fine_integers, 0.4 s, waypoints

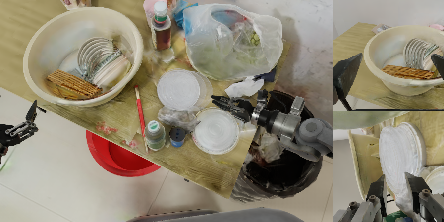R 439 -160 91, 56 76 -32, -17 -27 -95, 27. L 421 349 276, 93 -22 -28, -23 -97 -2, 88. Camera 108 23 962, 34 -4 -94, -11 -99 0
43888,-15988,9086,-18311,5829,-4465,2747,42071,34865,27624,23970,-2990,18026,8820

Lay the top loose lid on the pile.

43595,-16244,7308,-17495,5509,-4287,2816,42071,34865,27624,23970,-2990,18026,8820
